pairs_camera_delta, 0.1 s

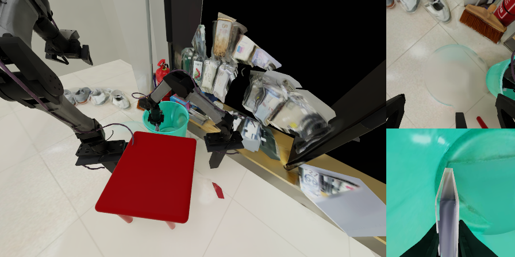R -264 -22 933, -13 60 79, 99 6 12, 14. L -507 -294 560, -17 19 97, 98 -7 18, 90. Camera 892, 8 -65 -76

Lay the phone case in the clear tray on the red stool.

R: position x=+13 y=+7 z=-2 rotation rx=-0.1 ry=+2.2 rz=-3.2 grip=-14 | L: position x=+0 y=+0 z=+0
